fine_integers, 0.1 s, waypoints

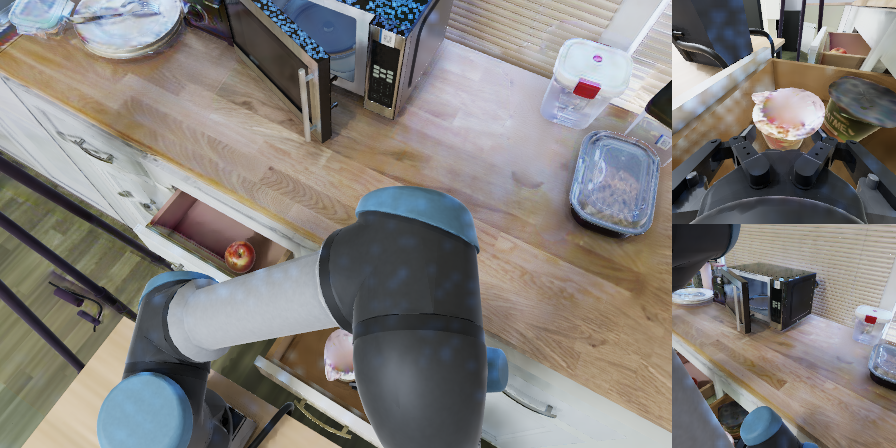R 274 -177 -143, -28 78 -57, 94 34 0, 85. Camera 81 -239 879, 39 23 -89, 51 -86 0
27397,-17750,-14317,-12969,-18474,-6818,8482

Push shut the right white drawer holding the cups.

27785,-18945,-13548,-13018,-18552,-6799,8500
